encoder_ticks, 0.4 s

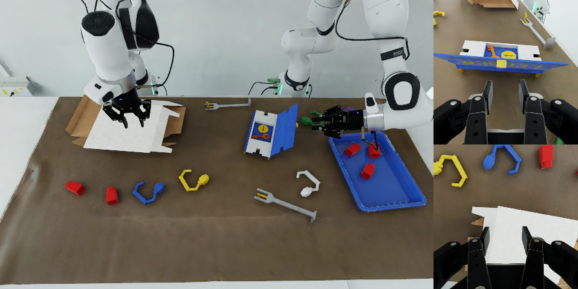R joints 1 -9 11 -116 1 108 8, 501 -288 232, 1 -1 -100, 9 -100 1, 49. L joints -2 6 16 -124 -46 84 137, 424 357 138, -27 -83 -48, -96 27 8, 35. Camera 1041 -46 876, -58 3 -82, 2 100 2
2059,1950,2173,727,2062,3275,2139,49,2030,2114,2234,636,1528,3000,3612,35

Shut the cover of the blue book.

2059,1950,2173,727,2062,3275,2139,48,2047,2169,2234,647,1471,2951,3697,36
